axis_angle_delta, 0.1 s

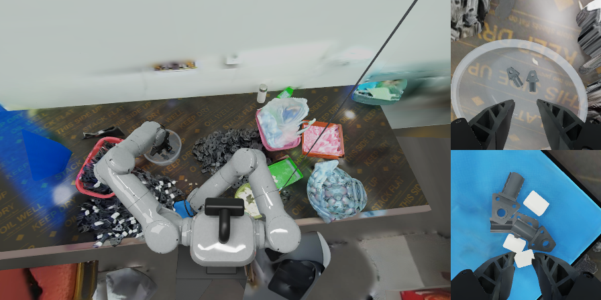R 160 103 17, 0 0 -100, 78 -62 0, 24. L 490 352 127, 17 4 -98, -86 50 -13, 27. Camera -134 3 1358, 46 0 -89, 3 -100 2

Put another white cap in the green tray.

right position: 0.0 0.0 -0.1; rotation: 1.00 -0.03 0.08 0.4; gripper: 0.0
left position: -0.9 -1.7 2.0; rotation: 0.56 -0.82 -0.04 1.8; gripper: 2.8
